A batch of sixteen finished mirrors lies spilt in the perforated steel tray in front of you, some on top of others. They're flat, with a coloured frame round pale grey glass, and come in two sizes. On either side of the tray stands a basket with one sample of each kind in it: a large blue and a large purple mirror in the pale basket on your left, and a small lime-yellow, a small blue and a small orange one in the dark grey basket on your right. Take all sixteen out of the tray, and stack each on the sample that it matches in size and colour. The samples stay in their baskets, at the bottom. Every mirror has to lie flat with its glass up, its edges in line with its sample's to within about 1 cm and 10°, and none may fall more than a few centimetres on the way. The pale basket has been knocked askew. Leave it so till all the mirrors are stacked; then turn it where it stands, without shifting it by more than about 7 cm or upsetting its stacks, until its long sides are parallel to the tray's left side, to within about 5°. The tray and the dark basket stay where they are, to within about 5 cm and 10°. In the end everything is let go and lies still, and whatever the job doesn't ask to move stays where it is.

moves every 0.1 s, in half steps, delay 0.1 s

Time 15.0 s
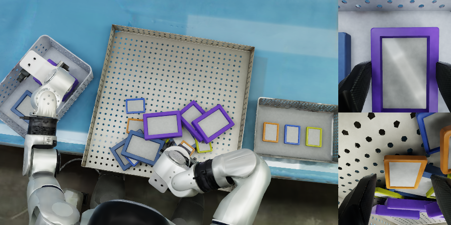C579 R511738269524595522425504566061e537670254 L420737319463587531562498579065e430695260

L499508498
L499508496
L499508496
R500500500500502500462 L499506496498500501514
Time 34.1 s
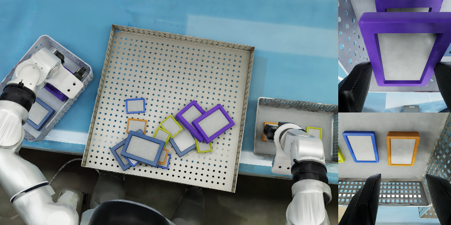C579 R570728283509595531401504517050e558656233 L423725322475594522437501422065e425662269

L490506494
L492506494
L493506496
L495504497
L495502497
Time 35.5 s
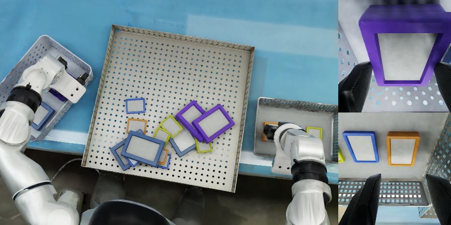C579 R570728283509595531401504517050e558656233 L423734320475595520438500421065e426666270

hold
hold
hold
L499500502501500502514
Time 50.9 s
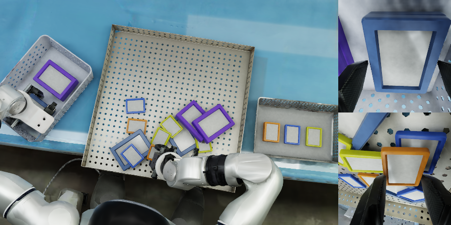C579 R489736268467586537464525410038e542665252 L408736300491599512439504421078e413660259

R508464498e505460497 L504458501
R509462494 L506454500
R508466490 L508458500
R504478493 L507474502
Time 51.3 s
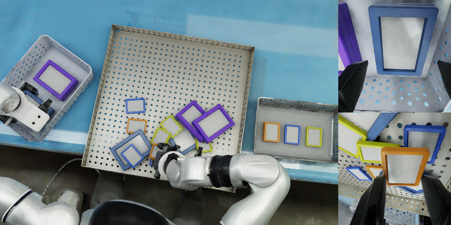C579 R491729269467586538464526410038e543660251 L407728300490599512439503420078e412657256

R501490496 L507488502
L507496502
L505496505
L505496505
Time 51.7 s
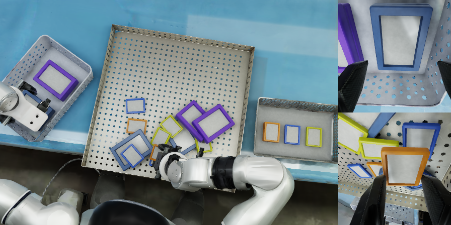C579 R491728268466586537464525410038e544658250 L407727299490599511439503421078e412656256

L505496505
L503498505
L503498503
hold
hold
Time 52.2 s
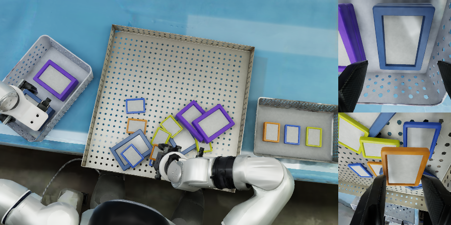C579 R491728268466586537464525410038e544658250 L407727300490599512439504421078e412656256

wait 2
R513500509498508499490 L523494510499514498500
R526498518496518499490 L546486523501528498500
R538496527494526500490 L562480529501538498500
R541496530492528500490 L564478530502542499500
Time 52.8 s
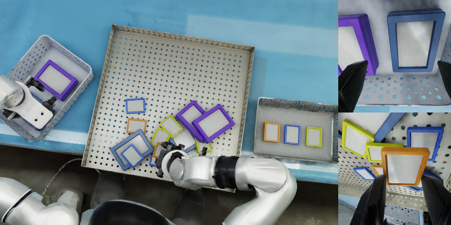C579 R495728270470587538457523413038e546657249 L415725303494599514429506430078e413656258

R544496532492528500490 L567478527502542499500
R545498529492528500490 L567478527502542499500
R547496529492528502490 L568478523502542499500
R547496527492526502490 L570480523502542499500
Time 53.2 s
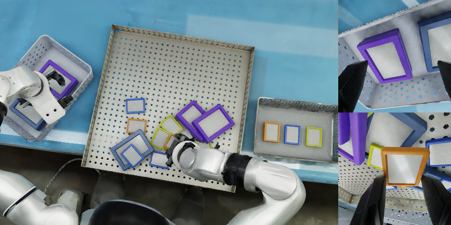C579 R503727276476589538442519420038e549655245 L429721308499599515413507451078e417655262

R548494526494526502490 L573482518503540497500
R550496524494526500490 L574484515503538497500
R552496523494526500490 L577488510503536497500
R552496523494526502490 L581490507501536498500
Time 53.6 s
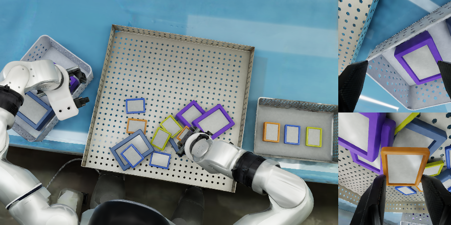C579 R512726280482590538430516430038e551654242 L442719310504599516404508474078e423655267

R553494521494526502490 L580494503501536498500
R553494521494526502490 L582494503501536498500
R553492519494526502490 L579498502503534497505
R555492518496526501490 L581498501503532497505
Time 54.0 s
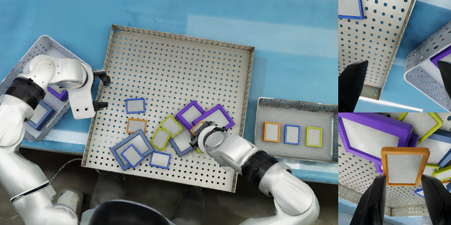C579 R521725283486592538420512441038e553653240 L457719310509599514401509496080e429656271

R554492517496526501490 L581500499503532497500
R556492516496526501490 L582502497503532497500e542516518
R556492514497526503490 L579504495505532497500e542516516
R557490514497526503490 L579504495505532497500
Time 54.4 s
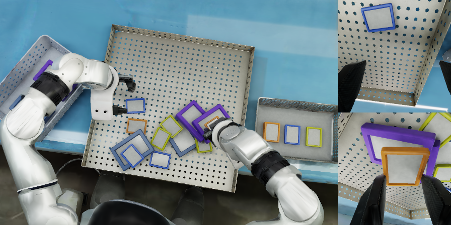C579 R530723286491592537412510454038e554652238 L473720308513598513402511517082e437658275

R557490512496526501490 L577504494508532498500
R557490512496526501490 L577504494508530498500
R558490509498526501490 L578502491510530497500
R558490509499526502490 L578502489510530497500
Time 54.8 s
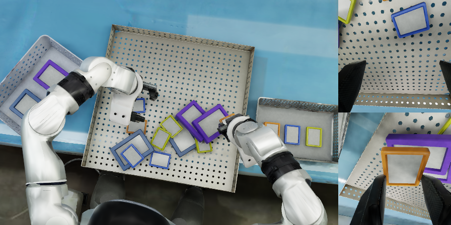C579 R540722287495593536406508467038e555651236 L487723305516598512407511536082e447661277

R558490507499526502490 L577502487510530497500
R560490507499526502490 L577504487510528499500
R561492504498526501490 L575504486512528499500
R561492502498526501490 L573502485512528497500
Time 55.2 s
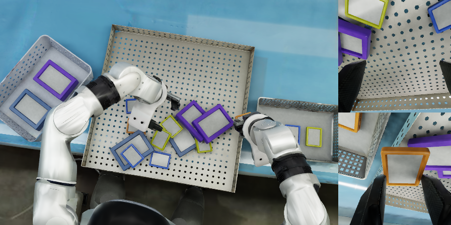C579 R549720288499594535402506481038e556651235 L501725300519597512416510553082e457662276

R560498500498528501490 L573502485514526496500
R562502498498528501490 L574502482514526496500
R559514495498528501490 L573502480516526498500
R556522491498526501490 L571502481516526498500
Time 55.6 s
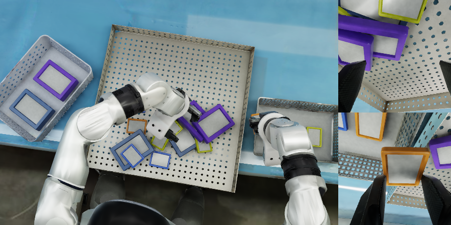C579 R559721288503594534400505497038e556652234 L515727294524596514427508568082e466663274

R536516495498518501490 L544500492512516499500
R529514499500514500490 L536500496512512499500
R526518497500512500490 L536500495512512499500
R528522497500514500490 L541502489512514499500
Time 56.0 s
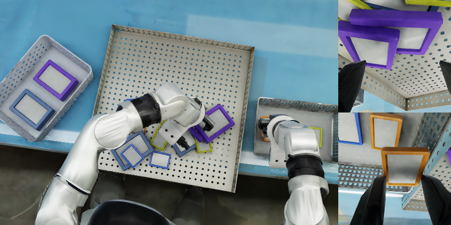C579 R564724286505595531400504506038e557654234 L523728290527595516435506576082e473664271

R523514500500510500490 L527500499512510499500
R518512499499508498490 L521498501510508499500
R516512498499508498490 L520498499508508500500
R514512498499506498490 L520498497508508500500
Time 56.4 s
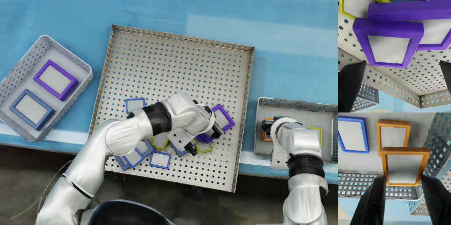C579 R566727285506595531401503511038e557656235 L528729287529594518440503580082e477665269

R515510500499506498490 L515498500508506500500
R514508498499506498490 L513498501508506500500
R514508498499506498490 L515498500508506500500
R514508498501506498490 L515496500508506500500
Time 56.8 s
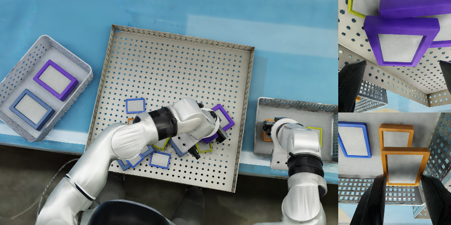C579 R567728285507595530401503513038e557657235 L530729286529594519442502582082e479666267

R514506498 L511496503506506500500
R512504499 L506496507506504498500
R510502499 L500496508
R510502497 L500496506
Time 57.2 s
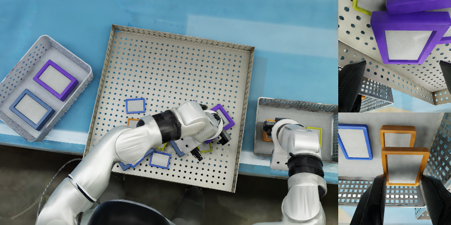C579 R568729285507595530401503514038e557658235 L532729285531593519444501583082e481666266

R510502497 L501498504
R508502498 L501498504
R508500498 L499498504
R506500498 L499498504
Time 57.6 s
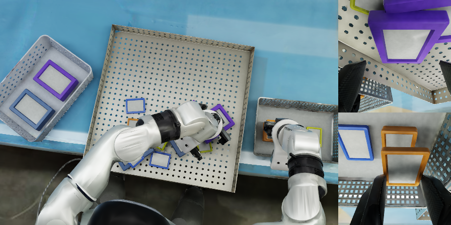C579 R569729285508595530401504514038e557658235 L532729286531593520444501583082e480666266

R504500501
hold
hold
hold
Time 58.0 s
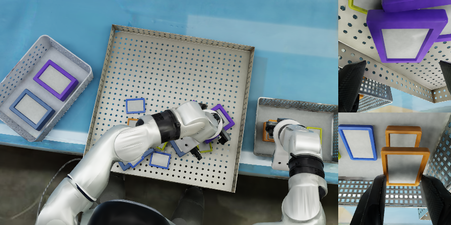C579 R570729285509595531401504515038e557658235 L532729286531593521445500583082e480666266

hold
R498518501 L496516499498498501500
R498534501 L492532500
R501534502 L491538498
R502526506 L492534494
